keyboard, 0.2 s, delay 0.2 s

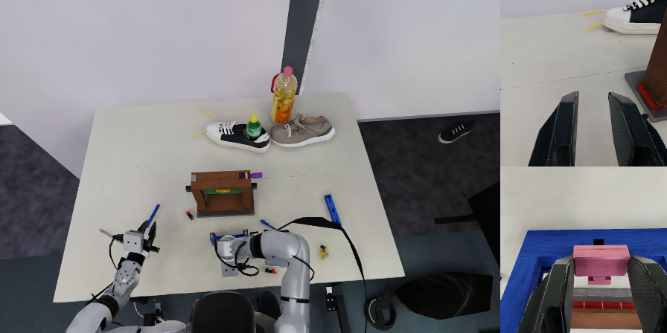R -61 983 231, -1 96 28, -100 1 -8, 33. L -306 884 269, 15 20 97, 99 3 -16, 21. Camera 1035, 0 88 47, 100 -1 0

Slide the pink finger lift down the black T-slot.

R> f2 x33 L> x1
